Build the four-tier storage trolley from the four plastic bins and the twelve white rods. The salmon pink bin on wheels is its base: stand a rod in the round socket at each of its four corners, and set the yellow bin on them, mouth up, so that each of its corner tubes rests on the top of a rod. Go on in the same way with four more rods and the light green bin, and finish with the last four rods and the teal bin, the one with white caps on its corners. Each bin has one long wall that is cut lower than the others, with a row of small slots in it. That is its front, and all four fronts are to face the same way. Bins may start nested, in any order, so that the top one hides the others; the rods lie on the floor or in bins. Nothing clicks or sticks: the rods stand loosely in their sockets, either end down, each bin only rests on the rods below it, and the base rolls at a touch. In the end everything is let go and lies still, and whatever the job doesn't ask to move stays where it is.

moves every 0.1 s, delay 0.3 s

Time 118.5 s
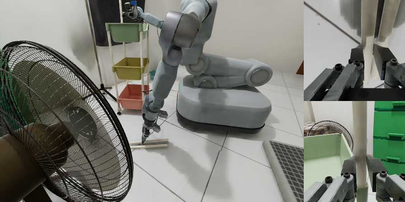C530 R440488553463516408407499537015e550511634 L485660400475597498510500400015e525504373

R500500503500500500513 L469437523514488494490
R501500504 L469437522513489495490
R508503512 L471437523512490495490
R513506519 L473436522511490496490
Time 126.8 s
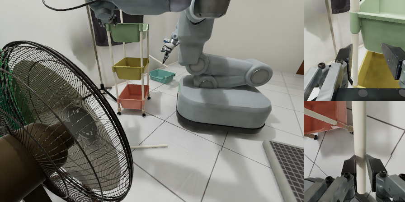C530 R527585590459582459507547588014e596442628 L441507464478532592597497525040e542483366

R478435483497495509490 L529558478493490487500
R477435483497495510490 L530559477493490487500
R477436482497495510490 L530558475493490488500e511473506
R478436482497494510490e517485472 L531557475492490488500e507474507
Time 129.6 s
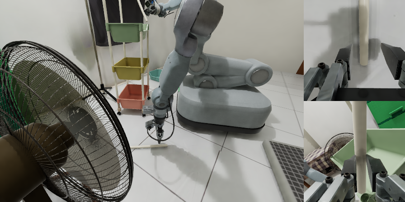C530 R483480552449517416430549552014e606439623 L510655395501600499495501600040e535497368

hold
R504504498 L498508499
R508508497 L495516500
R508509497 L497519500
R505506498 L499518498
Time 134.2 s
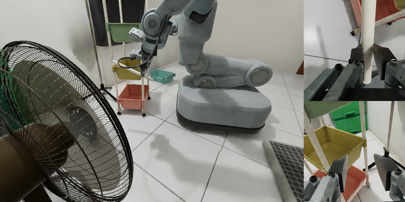C530 R497533588422538450449508585038e612436618 L486560430480581556539455580015e566437379

R508555540504517493500 L486438528512505508490e508487511
R509556540504516493500 L486440527511505509490
R510555540503516493500 L487441529512506509490
R510555541503516493500 L488439530513506510490
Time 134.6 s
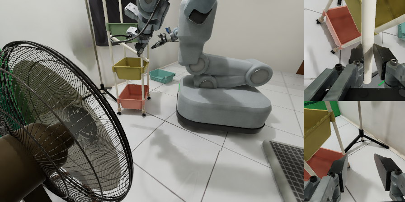C530 R499552602417547470469507595038e610441622 L482538441478570568549447570015e572433382

R510555541503515493500 L488440532514506511490e503504497
R510556541503515494500e490537517 L489440534516506512490e499507495
R510556542504516494500 L491446533517506512490
R510555542504516494500 L492449532517507513490
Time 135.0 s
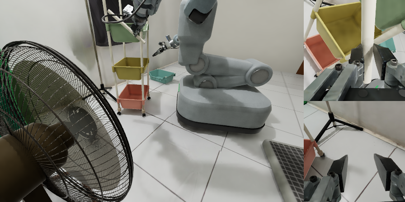C530 R502577621418557495496503600038e604453631 L477511454477551583562442553015e575434383

R508554543503516495500 L493457530517507513490
R508555544503516495500 L494464527518507514490
R508554544504517495500 L496479520515505511490
R507554544504518494500 L497490515512504509490
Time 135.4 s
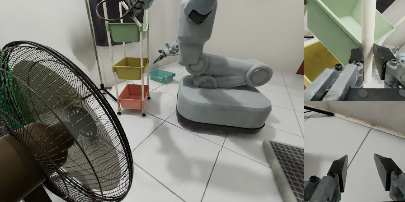C530 R505599638424563516519498598038e599469637 L473490468478525594576443533015e572441378

R506553542504519494500 L499497507506502505490
R505550542504519495500 L500499502
R502543536503518496500
R501538533503517496500
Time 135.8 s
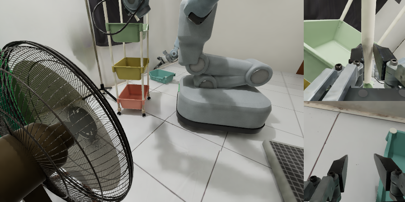C530 R508619653434566534540493591038e592485641 L472483475482505598585450518015e565451371

R500530523503512498500
R500524516502507499500e497527493
R502513511501503499500e503515496
R503504506
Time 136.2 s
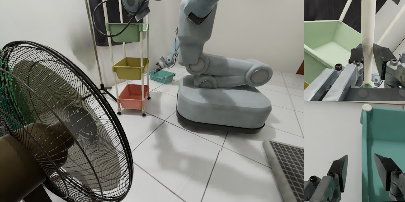C530 R510639668451569554563485576038e584503640 L472483476483503598585450516015e564452371

R501500502
hold
hold
R503508501 L508501500
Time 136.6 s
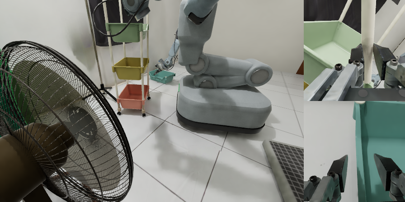C530 R510644671454568557566484573038e583510638 L472483476483503598585451516015e565452371

R506516502 L516502501
R506520502 L513504502
R505520503 L506505502
R503520503500500500493 L502506501
R503520503500500500493 L501506501
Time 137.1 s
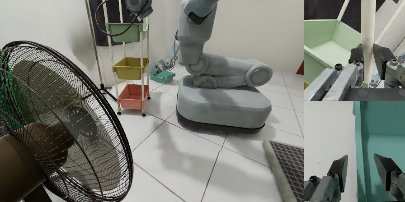C530 R511647672454568556566484573038e582512637 L475483476483503598586452517015e567450372

R504517504500500500487 L500505500500500500490
R504515504501500500490e504515493 L498504500499500501490
R503510503501500500481e505512494 L499502500499500506490
R502507501500501499486 L501500500499500510490
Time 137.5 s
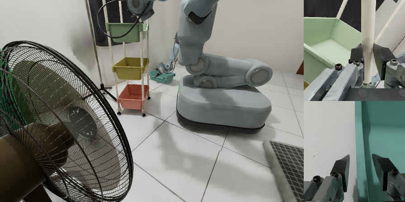C530 R511655672454569556566484574032e581519635 L476484476483503598586452517015e567450372

R500502502500500500479 L504500501498501513490
R499500500500500500486 L507501502497501515490
R499500500500500500494 L509501502498500516490
L509501502498500514490
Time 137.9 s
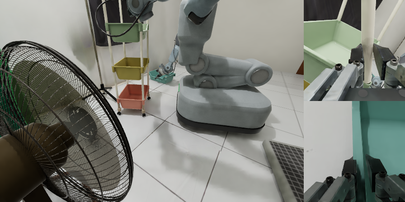C530 R513659673454569557566484573010e581522633 L476485476483503598591462517015e567451372

L507502502498500510490
L506502501499500509490
L507504501499500509490
Re506502499 L507505501499500509490
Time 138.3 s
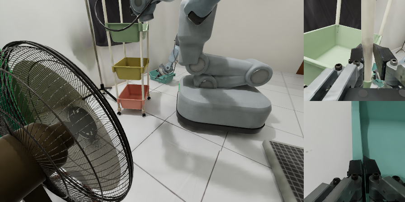C530 R513659673454568557566483573003e581522633 L479485477483503598597484518015e570451372

Re506502498 L505503501499500507490
L503502501
hold
hold
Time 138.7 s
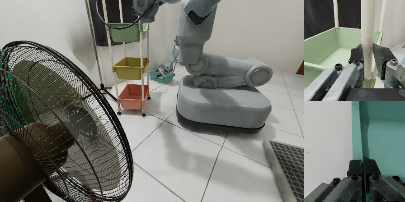C530 R512659673454568557566483574003e582523633 L481486477482503598598496518015e572451373

hold
hold
hold
hold
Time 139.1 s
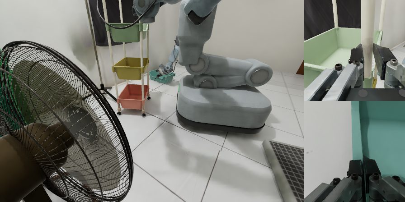C530 R512659673454568557566484573003e582523633 L482486477482503598598499518015e572451373

hold
R501493500 L500506500500500501490
R501485500 L501511500499500503490
R497470493500496500497 L501510500500501501514
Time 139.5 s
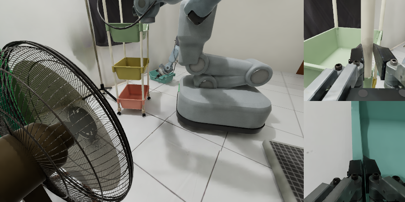C530 R512659673454568557566484573003e583522633 L482487477482503598598499518015e572451373

R494458488501492500497 L501506501500501500506
R490447477500487500497 L500503499500500500524
R487442466499483500497 L499501498500499500518
R486439463499483500497 L500500497500500499514
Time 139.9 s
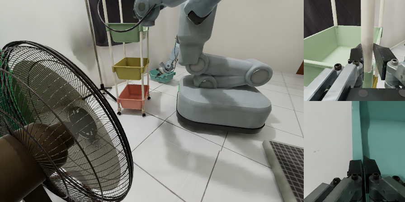C530 R513652670452569554563483576003e585515636 L483489477483503598599502517019e571451372

R485439462499485500497 L501499496
R485439462499486501497 L501494487
R484437463499487501497 L501489479
R484436465499488501497 L501473476496498499500
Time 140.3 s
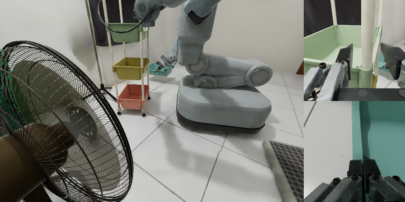C530 R509630658443571542544483588003e590495640 L483490477483503599599501517039e572451373

R483435466499488501497 L501458477493498498500
R483434466499488501497 L504443481492498500500
R483433468500489502497e503441484 L506437484493497501500
R483432469500489502497e501439480 L511435484496495502500
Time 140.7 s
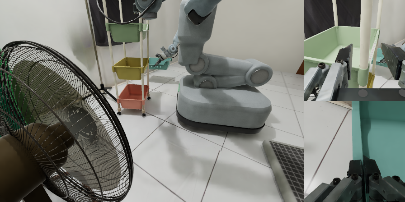C530 R505607643438572530527484595003e595473639 L484482469483506598598499518040e579447376

R485435468500489501497 L514437482499493503500e540507518
R486434471500489501497 L516441479501490503500e544518516
R485432473500489502497 L518441477504488504500
R484430476501490502497 L519451477506487505500
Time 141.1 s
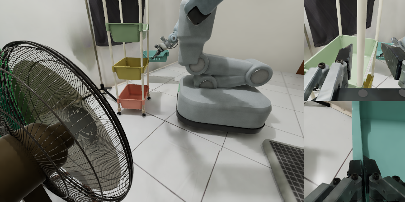C530 R501585632434573520514486598003e597453634 L487461463479513597598499522040e592441385

R484430476501490502497 L518461478507486505500e540529520
R484429477501490503497 L514472481507488503500e532534513
R485430480501490503497 L514477485506490503500
R485430481502490502497e524477455 L507489492503495501500
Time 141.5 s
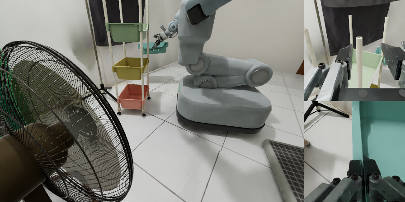C530 R496557619433574507498488599003e605431617 L495437453460506591592502540040e611448394

R485429482502490502497e523483459 L503497498e502514496
R485427484502490503497 Le497514490
R485427485502491503497 L502498501
R485427485502491503497
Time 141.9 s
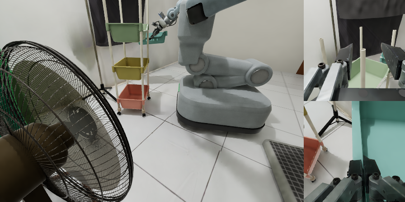C530 R492531608432573496483490598003e614420600 L499430448450499586586502550040e621457399

R486427484502490503497
R486427484502490503497 Le497512492
R486427483502491504497e503498492 Le497514490
R487427482502490504497e499496493
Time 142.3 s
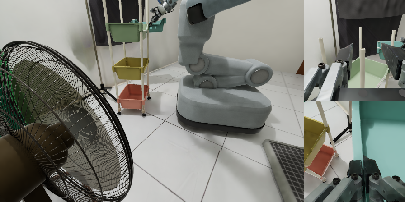C530 R488505599433573486470491595003e620417589 L499430448450499587587501550040e620460397

R488427480502490503497
R487428479502490503497
R487430476501489503497
R489431473501488503497 Le498510494
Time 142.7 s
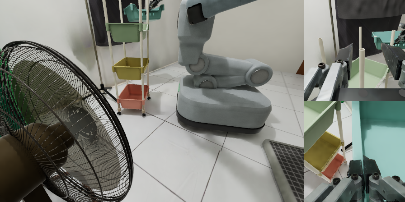C530 R484479590435572476456490589003e620415586 L499429448450499587587501550040e619463395

R489432471502488503497e477483484 Le498509494
R490435465502487504497e476483483
R491439461502486504497
R494447453501484504497
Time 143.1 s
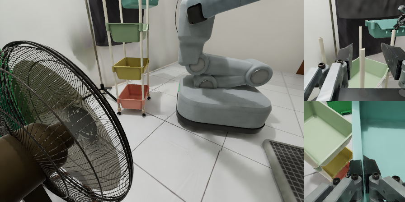C530 R481454578440571464442491581003e613411584 L499430448450499587587501550040e619464394

R496452447501483504497
R499465440501481503497
R501474435501480503497e478495505
R504487432501480503497e479498510
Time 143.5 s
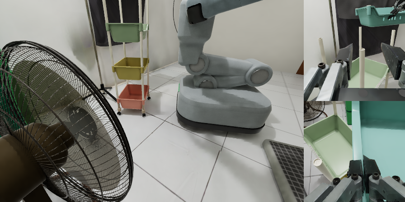C530 R479433561447570452426489566003e603405580 L499430448450499587587501550040e619465394

R506494431501479504497
R507504434501479504497
R507510439501479503497e473499510
R507513450501482502497e473501514
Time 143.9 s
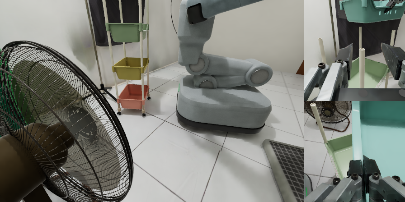C530 R480425535460569439411487544003e594403582 L499430448450499587587501550040e618465393

R507512457500485502497
R505510468501491502497
R503509476501496501497e491501506
R501504488e494503509
